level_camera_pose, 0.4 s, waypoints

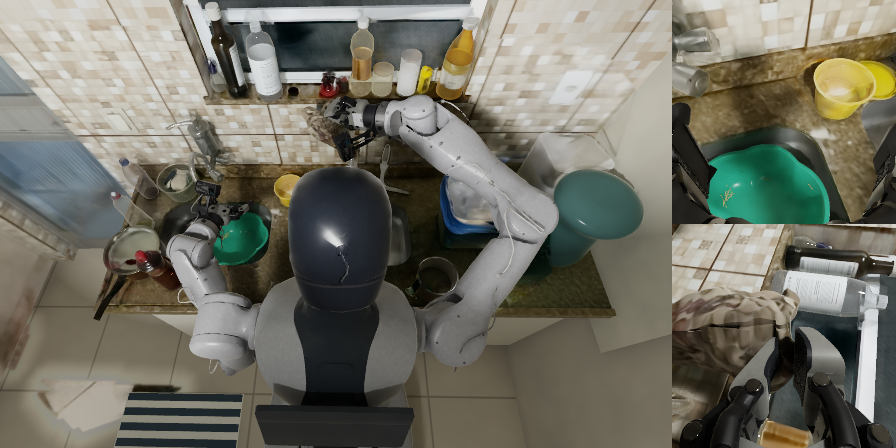R -35 661 714, -88 26 41, -24 -97 10, 11. L -349 933 637, 29 27 92, 95 -3 -30, 121. Camera 1135, -2 87 49, 100 2 0
R491665428412526541476403510011 L413733409529527592595497470121

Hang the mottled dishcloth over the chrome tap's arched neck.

R492666432412525541477403510000
